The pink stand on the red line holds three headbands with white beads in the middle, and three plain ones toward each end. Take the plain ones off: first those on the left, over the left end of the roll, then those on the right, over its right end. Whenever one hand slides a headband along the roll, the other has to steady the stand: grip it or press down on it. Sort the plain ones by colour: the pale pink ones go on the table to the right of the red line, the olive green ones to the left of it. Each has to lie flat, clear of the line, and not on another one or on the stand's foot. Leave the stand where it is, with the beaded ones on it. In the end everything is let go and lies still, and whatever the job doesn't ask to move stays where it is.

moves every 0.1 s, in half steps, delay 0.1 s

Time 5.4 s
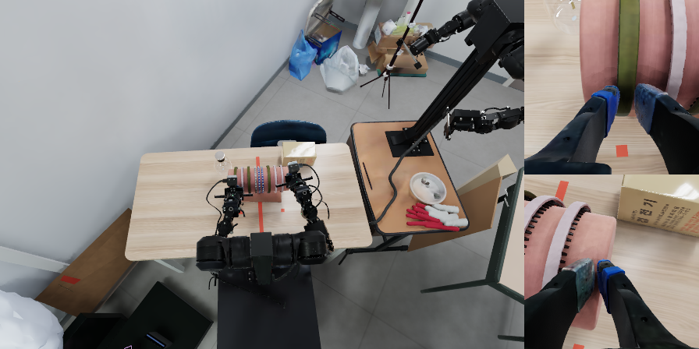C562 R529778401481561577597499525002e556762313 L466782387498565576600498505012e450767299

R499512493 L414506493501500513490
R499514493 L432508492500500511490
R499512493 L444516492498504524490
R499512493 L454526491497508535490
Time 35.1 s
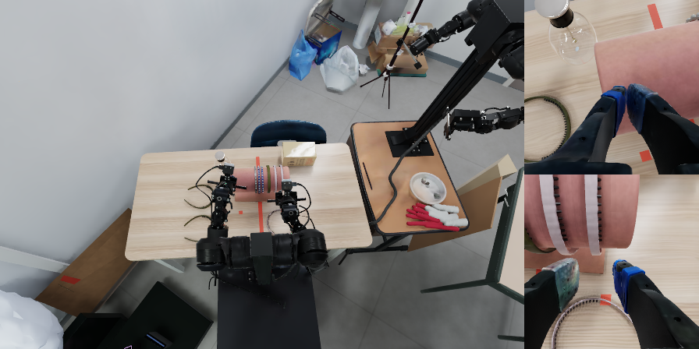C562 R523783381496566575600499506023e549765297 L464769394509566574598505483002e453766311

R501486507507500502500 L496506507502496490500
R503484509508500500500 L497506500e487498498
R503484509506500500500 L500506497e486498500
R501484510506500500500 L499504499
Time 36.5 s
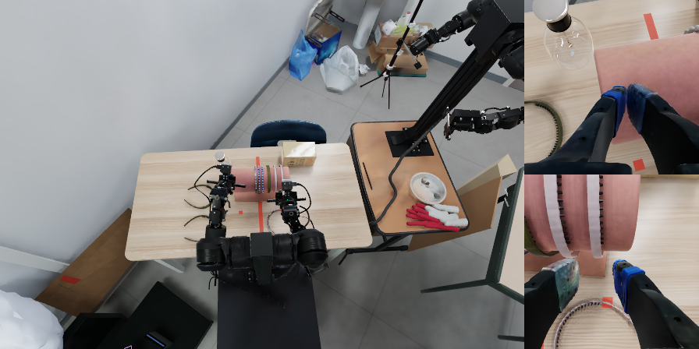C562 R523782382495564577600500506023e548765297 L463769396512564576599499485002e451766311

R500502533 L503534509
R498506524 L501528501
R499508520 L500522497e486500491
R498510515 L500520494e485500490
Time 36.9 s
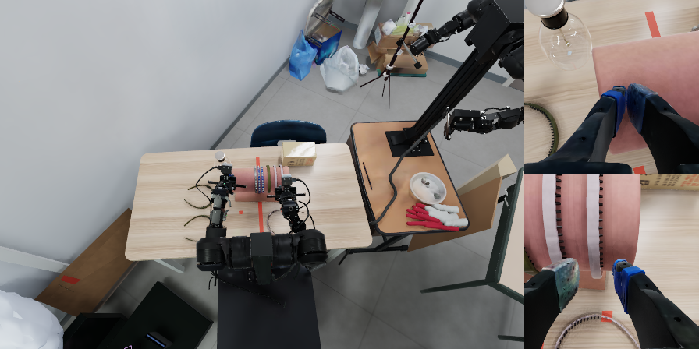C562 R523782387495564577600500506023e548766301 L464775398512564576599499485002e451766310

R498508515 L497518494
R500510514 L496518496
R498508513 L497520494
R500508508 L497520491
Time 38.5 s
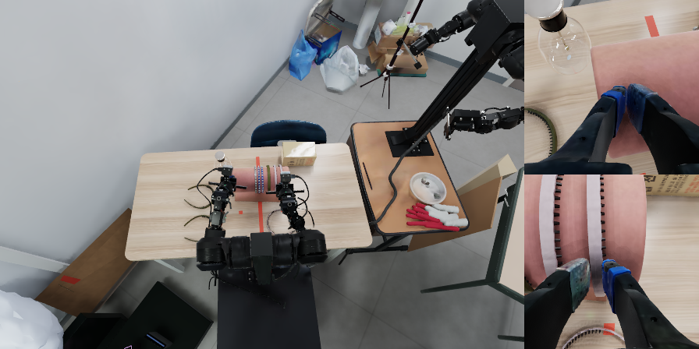C562 R522783391495563577600501506008e548765305 L464776398512561579599500485001e449766308

L499518490492500500500
R528500498 L497518491491500503500
R557498499 L497518491491500503500
R579502500500502494494 L499518490492500500500
R581504501502500490494 L499518490492500500500
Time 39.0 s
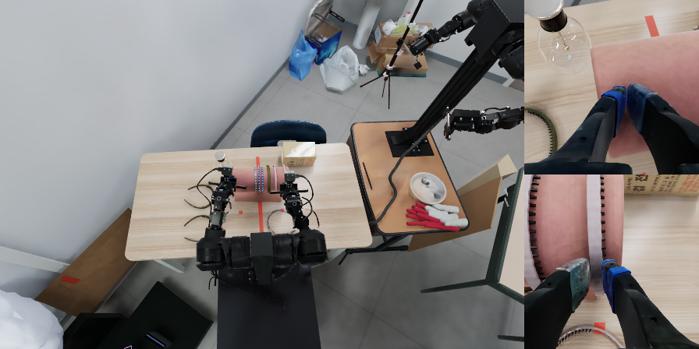C562 R528783392495564577600501507008e551765304 L464776398512561579599500485001e449766308

R559504499500500492494 L497520491491500503500
R547512497502496479494 L497518491491500503500
R537520496503492468494 L499518490492500500500
R536530491501492460494 L499518490492500500500
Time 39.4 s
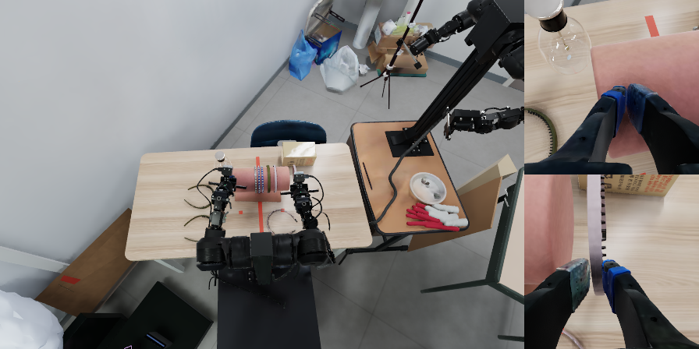C562 R541785392501563577599489507008e557763302 L464776398512561579599500485001e449766308

R526532490503490462494 L497520491491500503500
R524530491506490462494 L497518491491500503500
R526530490504490461494 L499518490492500500500
R526532490506492462494 L499518490492500500500
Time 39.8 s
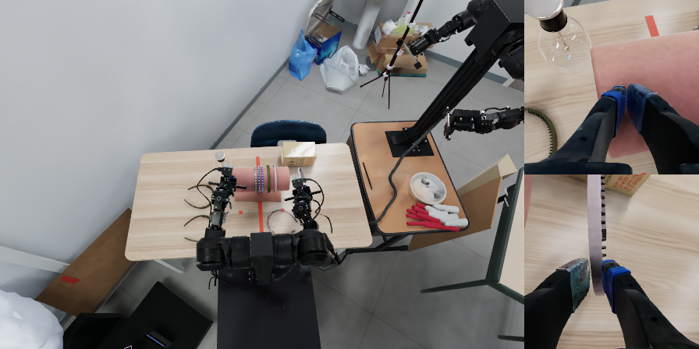C562 R547790391514559580592462512008e560761300 L464776398512561579599500485001e449766308

R527532491506494462494 L497518491491500503500
R527532491506494462494 L497518491491500503500
R526530492506494462494 L499518490493500501500
R526530492503492462494 L499518490492500500500
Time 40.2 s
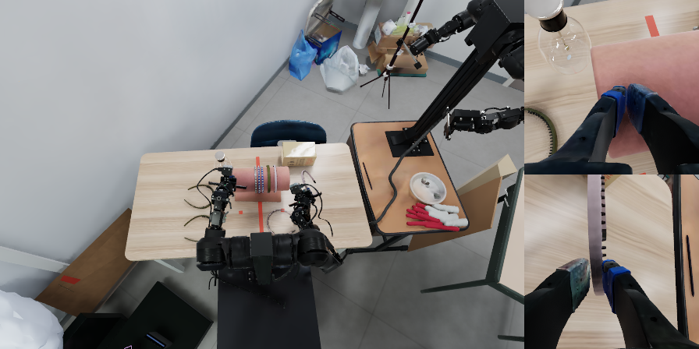C562 R554796389527549583577437513008e562760299 L464776398512561578599500485001e449766308

R524530494501490463494 L499518490492500500500
R523528495498490463494 L497518491491500503500
R520526495494490462494 L497518491491500503500
R514524498491488464494 L499520490493500501500
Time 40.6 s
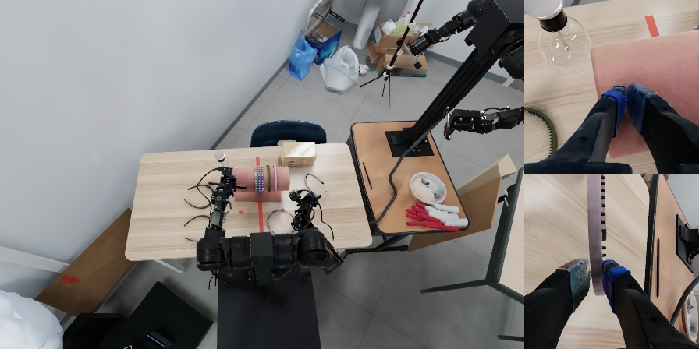C562 R559802388534542584556419518008e563760299 L464776398512561578599500485001e449766308

R514522500491488464494 L499518490492500500500
R514524500488490464494 L499518490492500500500
R510528499487490466494 L497518491493500501500
R504516502492492480494 L497518491491500503500
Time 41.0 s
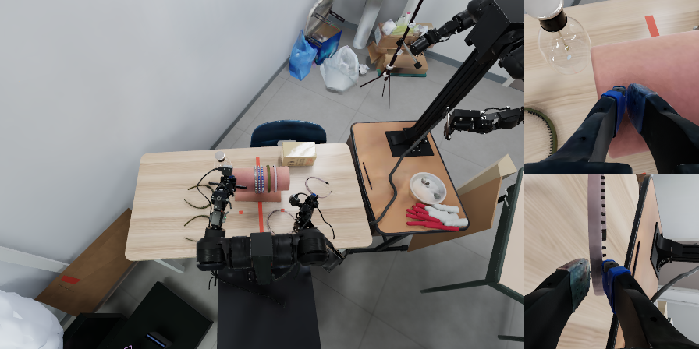C562 R563806387538538584532409527008e563760301 L464776398512561578599500485001e449766308

R501516501493494487494 L497518491491500503500
R500514503495496489494 L499518490492500500500
R499516501493496487494 L499518490492500500500
R494510503497496494494 L497518491491500503500
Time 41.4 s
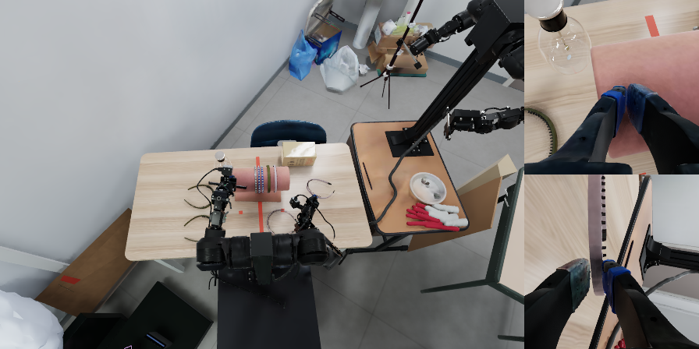C562 R565810387540538584520407532008e563760303 L464776398512561578599500485001e449766308

R493510501499498499494 L497518491491500503500
R494512503499498499494 L499518490493500501500
R491508503 L499520490492500500500
R490504504 L499518490492500500500
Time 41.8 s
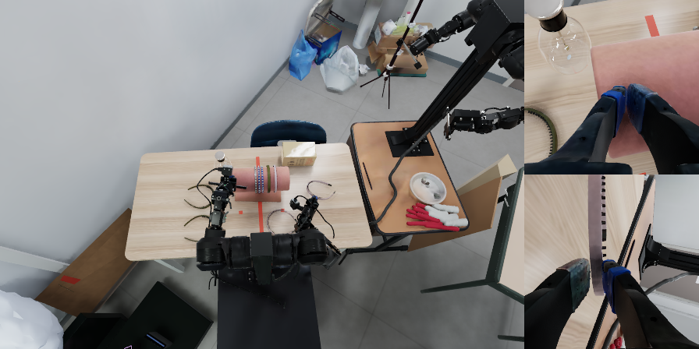C562 R566812386541539583516408535008e562760304 L464776398512561578599500485001e449766308

R490506504 L497518491493500501500
R490506504501498501540 L497518491493500501500
R491502503501498501540 L497518491493500501500
R490498504503498503540 L497518491493500501500
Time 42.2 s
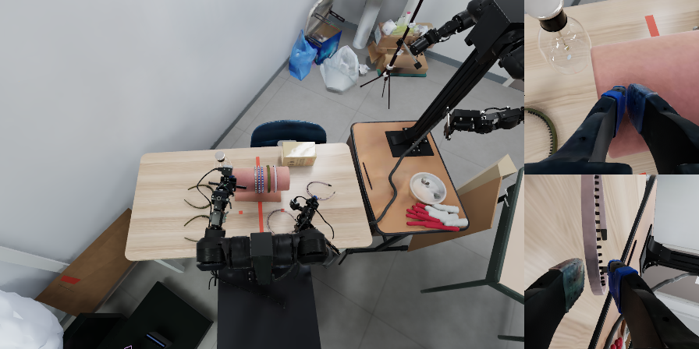C562 R566813386541538583516408535026e561761305 L464776398512561578599500485001e449766308

R490498504503498503534 L497518491493500501500
R491500503501498501521 L497518491493500501500
R491500503501498501510 L497518491493500501500
R493498504 L497518491493500501500
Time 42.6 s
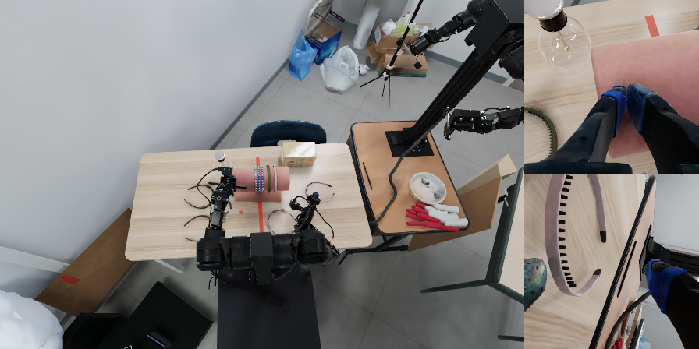C562 R565814387540538583516408535069e561761305 L464776398512561578599500485001e449766308

R497498503 L497518491493500501500
L497518491493500501500
L497518491493500501500
L497518491493500501500
R478480479498502513500 L497518491493500501500
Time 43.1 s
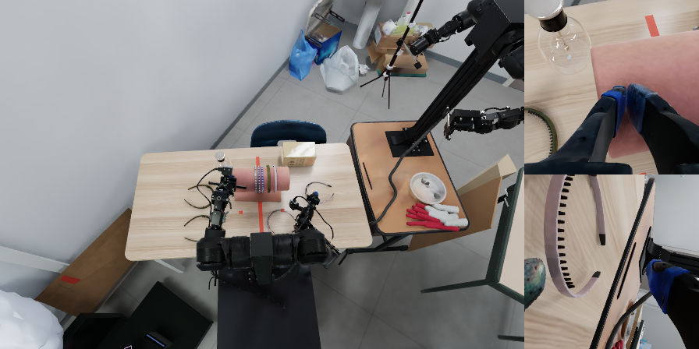C562 R565813387540538584516407534070e561761304 L464776398512561578599500485001e449766308

R458460458498504524500 L497518491493500501500
R450454462495506532500 L497518491493500501500
R465458475492508535500 L497518491493500501500
R468454495496508537460 L497518491493500501500
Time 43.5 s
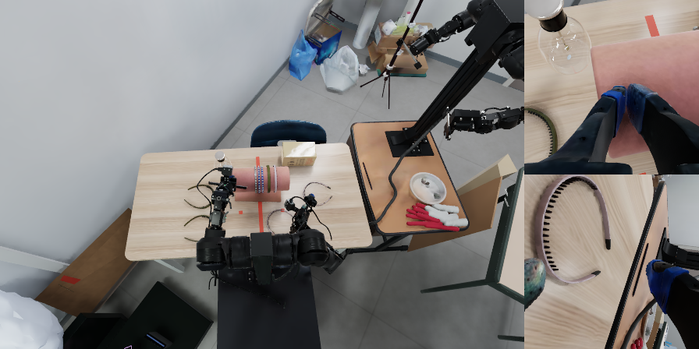C562 R556807381535547581533413536070e563759299 L464776398512561578599500485001e449766308

R470454503500508535460 L497518491493500501500
R469464502497508535466 L497518491493500501500
R467468500497510535485 L497520491493500501500
R462476500500512535495 L497518491493500501500
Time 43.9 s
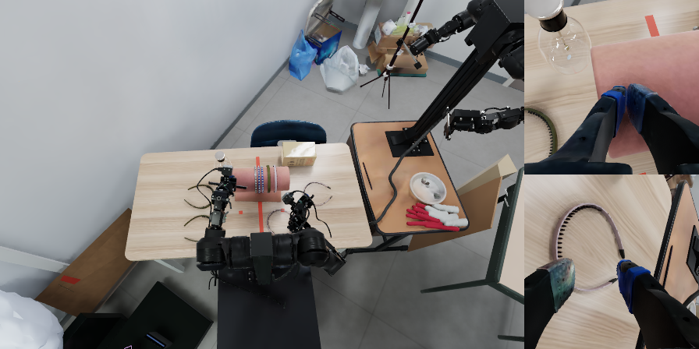C562 R550799382526556579556425534027e564759297 L464776398512561578599500485001e449766308

R456484497502514534500 L497518491493500501500
R454494491502514534500 L497518491493500501500
R454496491503516535500 L497518491493500501500
R458498490502516537500 L497518491493500501500
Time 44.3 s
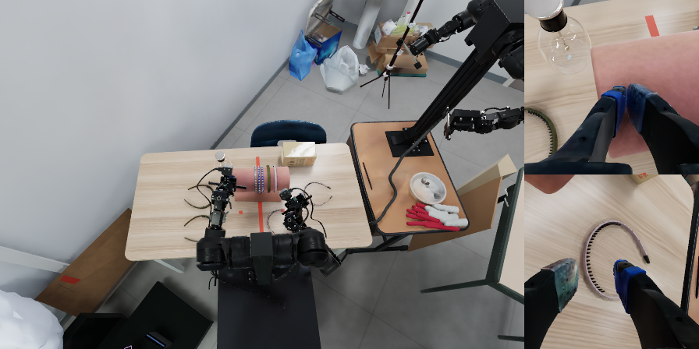C562 R541797382520560578575440528024e560761297 L464776398512561578599500485001e449766308

R461496490502514537500 L497518491493500501500
R464490490502514537500 L497518491492500500500
R465488492502514537500 L497518491493500501500
R465482495502512537500 L497518491493498501500
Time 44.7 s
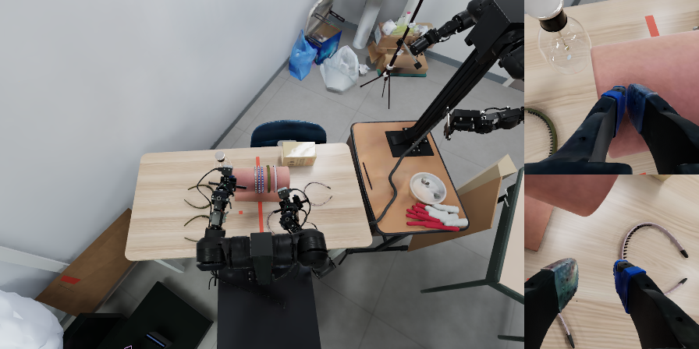C562 R533796380512563577590461519024e555763294 L464776398512561578599500485001e449766308

R465478495502512537500 L497518491493500501500
R462470497502512537500 L499518490492500500500
R459464500502512537500 L499518490493500501500
R447446508500510533500 L497518491491500503500
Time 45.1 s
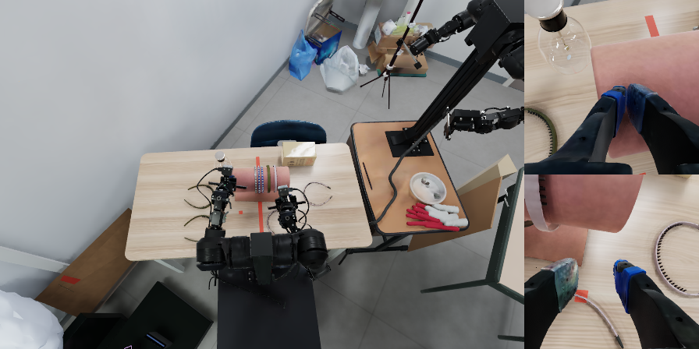C562 R525791379501564577598485511024e549764294 L464776398512561578599500485001e449766308

R437430518499510528500 L499518490493500501500
R455444520504504516500 L499518490492500500500
R478472509504500507500 L499518490492500500500
L497518491491500503500
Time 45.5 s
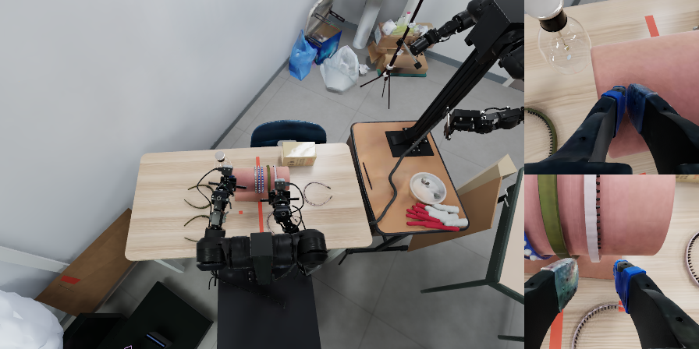C562 R516781382496563577600500505024e542766298 L464776398512561578599500485001e449766308

L497518491491500503500
L499518490493500501500
L499518490492500500500
L499518490492500500500
L497518491491500503500
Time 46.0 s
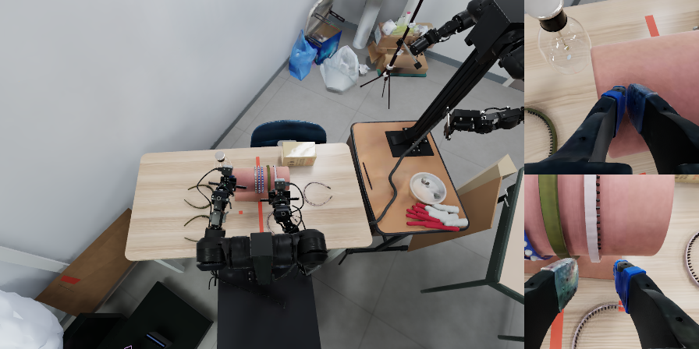C562 R516781382496564577600500505024e542766298 L464776398512561578599500485001e449766308

R500502514 L497518491493500501500
R498502527500502500500 L499518490493500501500
R498500530 L499518490493500501500
R496502525 L499518490493500501500
R498506521 L499518490492500500500
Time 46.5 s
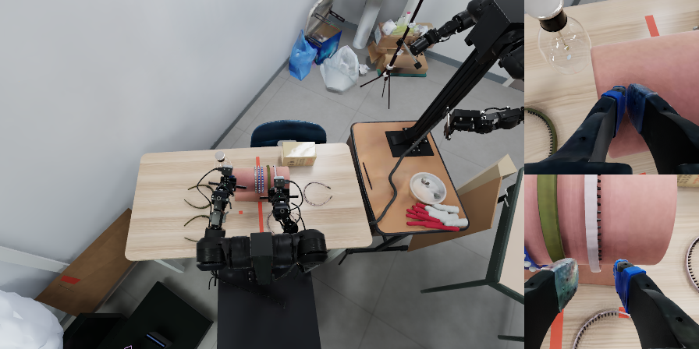C562 R516781385497564577600500505024e541766301 L464776398512561578599500485001e449766308

R498508518e508498523 L499518490492500500500
R498506518e509498522 L497518491493500501500
R501504518 L497518491491500503500
R498504513 L497518491491500503500
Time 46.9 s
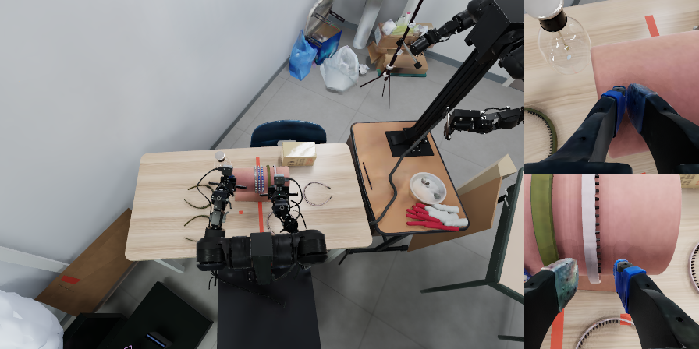C562 R516783388497564577600500504024e542766304 L464776398512561578599500485001e449766308

R500502508 L499518490493500501500
R498502507 L499518490492500500500
R500502506 L499518490492500500500
R498502504 L497518491493500501500
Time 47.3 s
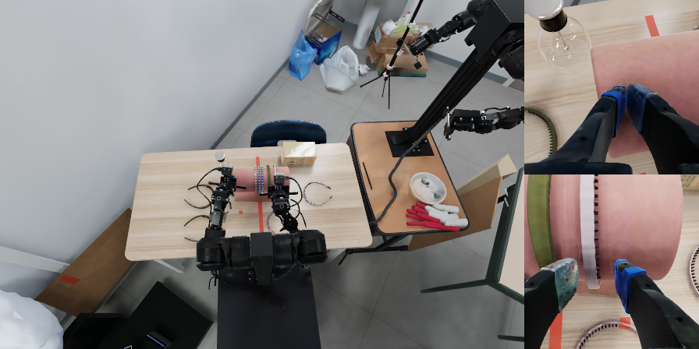C562 R516783389497564577600500504024e542766305 L464776398512561578599500485001e449766308

R498500504500502500476 L497518491493500501500
R497500503500502500476 L497518491493500501500
R497500503500500500489 L497518491493500501500
R496500501500498500493 L497518491493500501500
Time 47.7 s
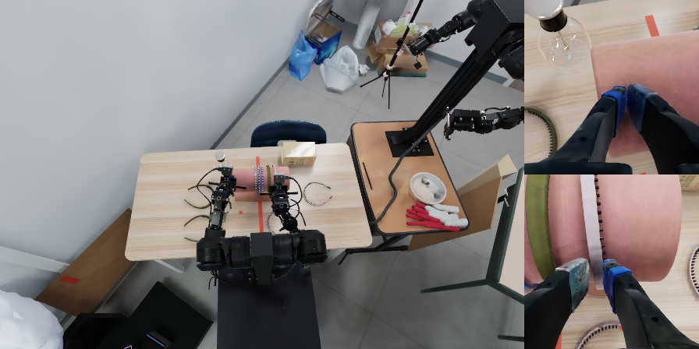C562 R516783390497564577600500503009e542766305 L464776398512561578599500485001e449766308

R499500501500498500493 L497518491493500501500
R499500501500500500493 L497520491493500501500
L497518491493500501500
L497518491493500501500
L497518491493500501500
L497518491493500501500
R525498501 L497518491493500501500
R552498500 L497518491493500501500
R578498501 L497518491493500501500
R586498502 L497518491493500501500
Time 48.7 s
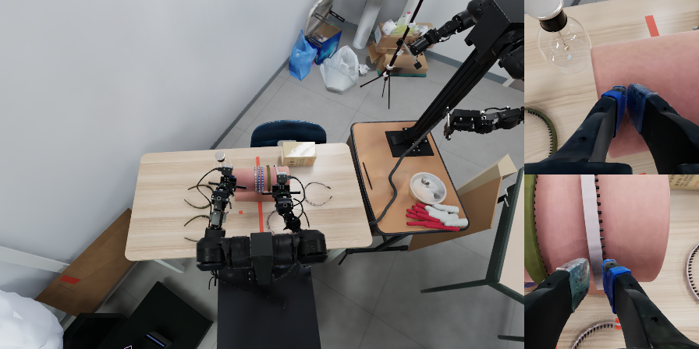C562 R520783390496565576600502504008e545766305 L464776398512561578599500485001e449766308

R569498501 L497520491493500501500
R568500488503502489493 L497518491493500501500
R569502474503500483493 L497518491493498501500
R557504474500500486493 L497518491493500501500
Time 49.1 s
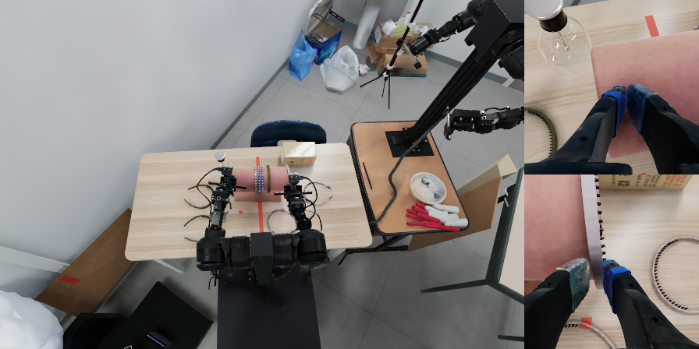C562 R533783389499564577600498504008e552764301 L464776398512561578599500485001e449766308

R544508459499500479493 L499520490492500500500
R537506443503498468493 L499518490493500501500
R524508453501498475493 L497518491493500501500
R519514450499498476493 L499518490493500501500
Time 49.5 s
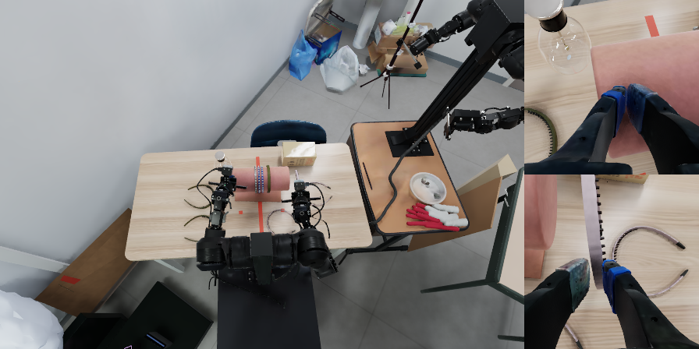C562 R543785381509563577598481503008e557761292 L464776398512561578599500485001e449766308

R526512443503498468493 L497518491493500501500
R517512454498498477493 L499518490493500501500
R516518452498498477493 L499518490493500501500
R527516447503500468493 L499518490492500500500
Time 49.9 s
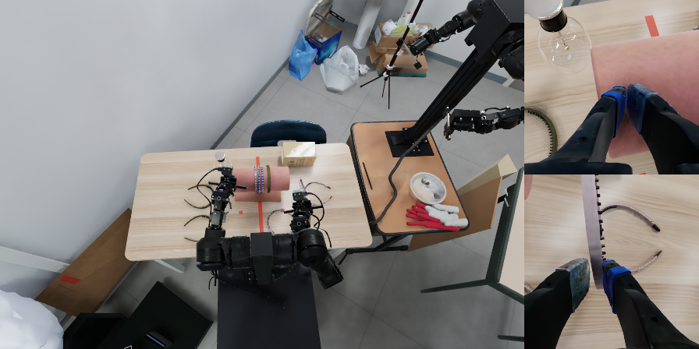C562 R547787373520559578593464503008e560758284 L464776398512561578599500485001e449766308

R529534432497498462493 L499518490492500500500
R529538432494498462493 L497518491491500503500
R530544436494498462493e479480448 L497518491491500503500
R532546440494498462493e468486451 L499518490493500501500
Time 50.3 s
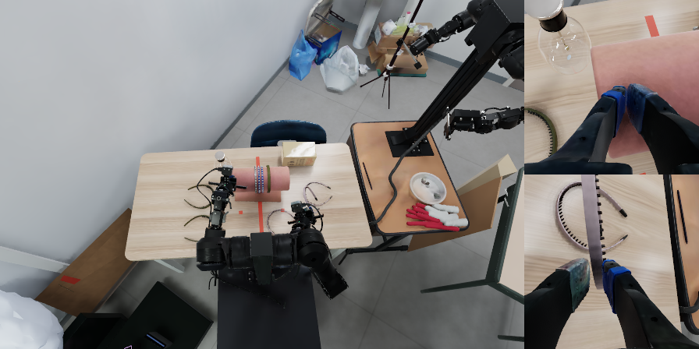C562 R553790363534550579580441503008e561754276 L464776398512561578599500485001e449766308

R530550442488500464493 L499518490492500500500
R532546446489500461493 L499520490492500500500
R527540456487496463493e471498478 L497518491493500501500
R521542458484494466493e464500479 L497518491491500503500
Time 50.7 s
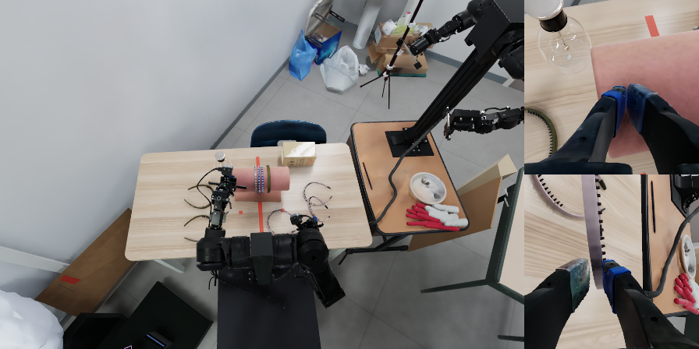C562 R559798353545543578561421508008e557752270 L464776398512561578599500485001e449766308

R522538463484496466493 L497518491491500503500
R521536467481496465493 L499520490493500501505
R518536472481494468493 L499518490492500500500
R515532478485494473493 L499518490492500500500
